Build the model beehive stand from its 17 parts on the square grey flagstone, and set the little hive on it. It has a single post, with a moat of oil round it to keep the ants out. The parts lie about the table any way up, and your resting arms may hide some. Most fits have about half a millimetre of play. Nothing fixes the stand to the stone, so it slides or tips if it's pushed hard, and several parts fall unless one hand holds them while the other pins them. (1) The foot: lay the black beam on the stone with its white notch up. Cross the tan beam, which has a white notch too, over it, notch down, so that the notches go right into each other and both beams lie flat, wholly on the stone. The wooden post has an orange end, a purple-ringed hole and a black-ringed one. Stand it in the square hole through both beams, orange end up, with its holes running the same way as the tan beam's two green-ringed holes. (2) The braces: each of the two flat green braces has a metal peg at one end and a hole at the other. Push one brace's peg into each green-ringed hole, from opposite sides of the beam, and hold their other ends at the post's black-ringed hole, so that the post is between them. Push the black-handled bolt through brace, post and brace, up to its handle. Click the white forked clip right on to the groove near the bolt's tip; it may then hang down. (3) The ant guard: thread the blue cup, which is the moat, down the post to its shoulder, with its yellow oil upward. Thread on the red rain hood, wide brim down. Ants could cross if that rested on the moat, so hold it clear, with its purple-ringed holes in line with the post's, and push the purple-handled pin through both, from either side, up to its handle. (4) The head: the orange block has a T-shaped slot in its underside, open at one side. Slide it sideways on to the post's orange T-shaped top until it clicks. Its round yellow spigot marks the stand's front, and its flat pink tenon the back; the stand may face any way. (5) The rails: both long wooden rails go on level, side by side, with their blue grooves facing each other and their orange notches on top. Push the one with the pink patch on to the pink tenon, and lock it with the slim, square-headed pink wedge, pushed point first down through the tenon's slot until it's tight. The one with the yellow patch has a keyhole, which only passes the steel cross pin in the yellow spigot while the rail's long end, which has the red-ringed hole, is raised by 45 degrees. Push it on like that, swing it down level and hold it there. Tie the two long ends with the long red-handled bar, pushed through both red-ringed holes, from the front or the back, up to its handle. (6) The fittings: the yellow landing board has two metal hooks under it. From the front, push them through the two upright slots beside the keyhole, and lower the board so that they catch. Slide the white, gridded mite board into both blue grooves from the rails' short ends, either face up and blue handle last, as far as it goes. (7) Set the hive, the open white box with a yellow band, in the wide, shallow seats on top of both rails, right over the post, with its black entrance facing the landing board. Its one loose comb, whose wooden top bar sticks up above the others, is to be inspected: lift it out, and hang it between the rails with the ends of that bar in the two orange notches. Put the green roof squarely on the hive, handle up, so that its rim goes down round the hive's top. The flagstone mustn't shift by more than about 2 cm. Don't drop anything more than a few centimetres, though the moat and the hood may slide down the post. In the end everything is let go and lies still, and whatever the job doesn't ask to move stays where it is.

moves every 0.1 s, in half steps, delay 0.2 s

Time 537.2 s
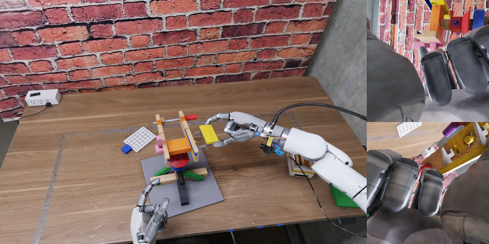C550 R525657370418550471527489404073e628635276 L489659322572455553467544583076e467651185

R494498499
hold
hold
hold
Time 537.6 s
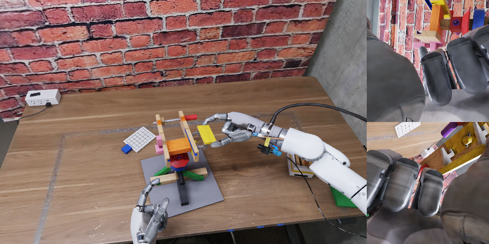C550 R523657370418550471527489404073e628635276 L489659322572455553467544583076e467651185

hold
R498500498
R498502498500498502490
R495502495
R492504497
R490502496
R490500496
R492498497
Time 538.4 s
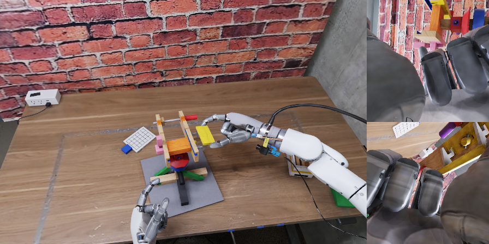C550 R522657369418549470528489405073e627636276 L489659322572455553467544583076e467651185

R492500497
R490500496
R490500496
R490498496
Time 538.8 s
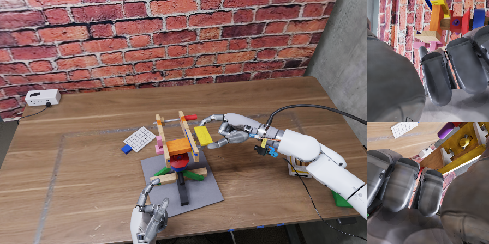C550 R520657369418549470528489405073e627636276 L489659322572455553467544583076e467651185

R490498496
R488500496
R486500496
R486500496
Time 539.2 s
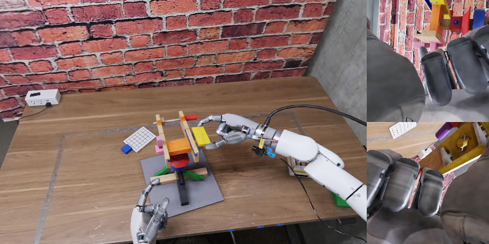C550 R518657368418549470528489405073e627637276 L489659322572455553467544583076e467651185

R488498496
R494500499
hold
hold
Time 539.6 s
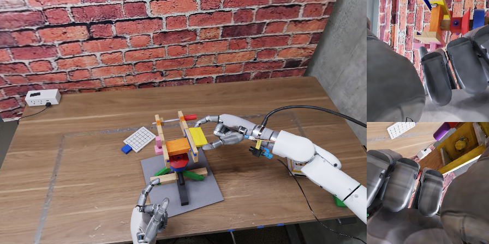C550 R516657368418549471528489405073e626637277 L489659322572455553467544583076e467651185

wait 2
R500504500
R500510498
R500512498
R500510500
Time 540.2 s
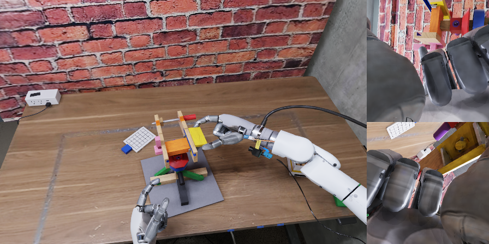C550 R516657368418549471528489405073e626638277 L489659322572455553467544583076e467651185

R500508500
R500504498
hold
hold
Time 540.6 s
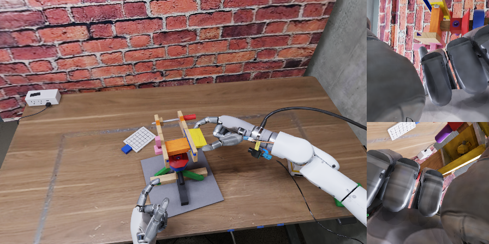C550 R516659368418549470528489405073e625638277 L489659322572455553467544583076e467651185

R500502498500500500519
R500502498500500500519
R500502498500500500517
hold
